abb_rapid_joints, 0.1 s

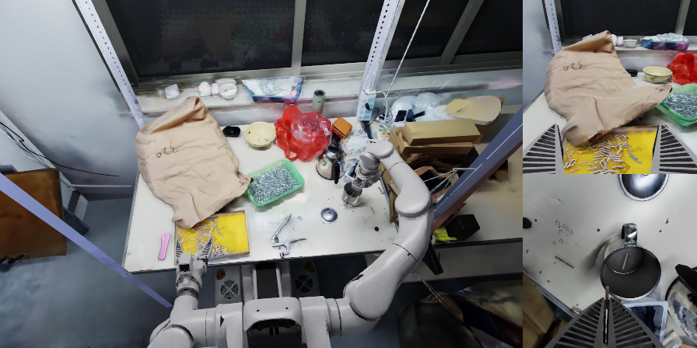R joints 21 -52 -131 -62 -11 32 54, 616 -472 121, 18 -18 -97, 69 72 -1, 3. L joints 168 44 -22 -162 -40 7 36, 361 269 221, 93 2 -37, 2 -100 -1, 119. Camera -136 13 1378, 56 -1 -83, -7 -100 -3
T_ROB_R: MoveAbsJ [20.6,-51.7,-131.0,-61.5,-11.1,32.3,53.7], vmax, fine, tool0;
T_ROB_R: g_MoveTo 2.6;
T_ROB_L: MoveAbsJ [167.9,43.9,-21.9,-162.4,-39.7,6.6,36.4], vmax, fine, tool0;
T_ROB_L: g_MoveTo 118.7;

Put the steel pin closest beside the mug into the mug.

T_ROB_R: MoveAbsJ [19.2,-51.9,-126.9,-63.0,-10.9,31.1,57.2], vmax, fine, tool0;
T_ROB_R: g_MoveTo 0.0;
